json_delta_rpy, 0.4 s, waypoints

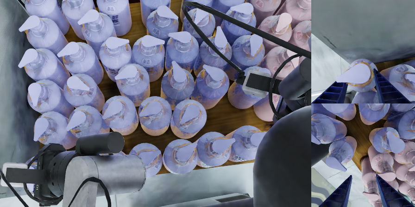R 215 -183 246, 0 1 -100, 85 -53 0, 53. L 180 368 183, 14 69 -71, 98 -21 0, 51. Camera 129 103 978, 20 -3 -98, -17 -99 0

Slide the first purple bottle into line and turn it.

{"right": {"position": {"x": 0.0, "y": -0.2, "z": -0.1}, "grip": 0.52}, "left": {"position": {"x": -11.5, "y": -20.6, "z": 13.8}, "rotation": {"roll": -2.8, "pitch": 0.4, "yaw": -7.4}, "grip": 0.50}}
